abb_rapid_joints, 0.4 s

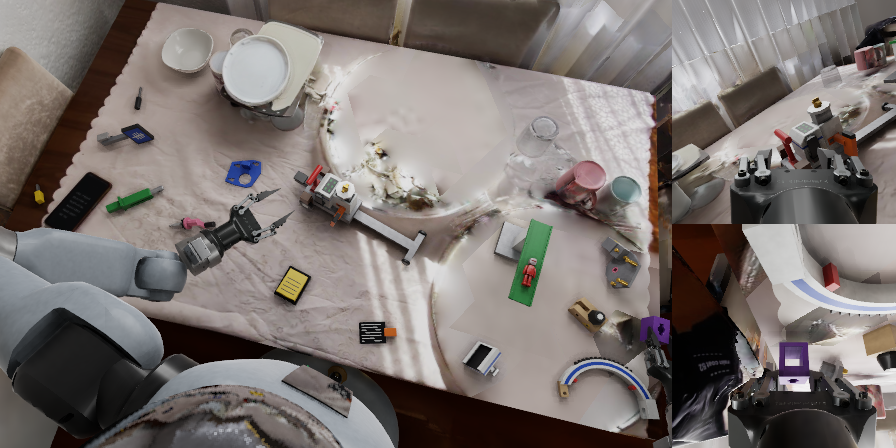R joints -29 12 -58 70 -93 -21 16, 510 -580 51, 85 15 -51, -16 99 2, 34. L joints 88 -9 19 -112 -23 -29 -39, 384 267 122, 90 -38 -23, -44 -82 -36, 56. Camera 100 -12 1011, 31 16 -94, 46 -89 0
T_ROB_R: MoveAbsJ [-28.6,12.1,-58.1,69.6,-93.0,-21.2,16.5], vmax, fine, tool0;
T_ROB_R: g_MoveTo 33.9;
T_ROB_L: MoveAbsJ [87.6,-8.6,19.3,-112.4,-23.1,-28.7,-39.2], vmax, fine, tool0;
T_ROB_L: g_MoveTo 56.2;

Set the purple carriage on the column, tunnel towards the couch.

T_ROB_R: MoveAbsJ [-26.7,4.6,-55.7,82.1,-84.1,-17.1,21.0], vmax, fine, tool0;
T_ROB_R: g_MoveTo 0.0;
T_ROB_L: MoveAbsJ [84.9,-6.2,17.0,-119.5,-9.6,-17.1,-43.2], vmax, fine, tool0;
T_ROB_L: g_MoveTo 56.8;
